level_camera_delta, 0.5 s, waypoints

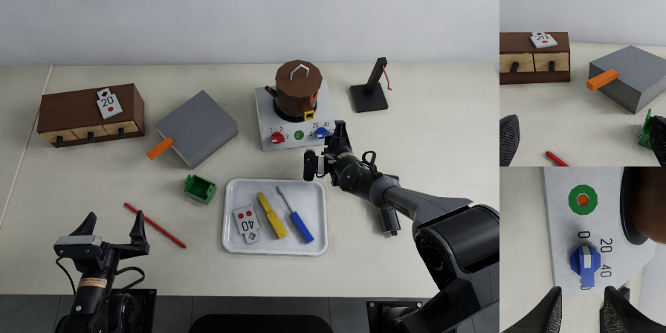R 182 778 415, -8 65 75, -2 -76 65, 32. L -302 679 192, -1 27 96, 100 -3 2, 98. Camera 855, -3 91 41, 100 3 0

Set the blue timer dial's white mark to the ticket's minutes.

R494531542501502498501
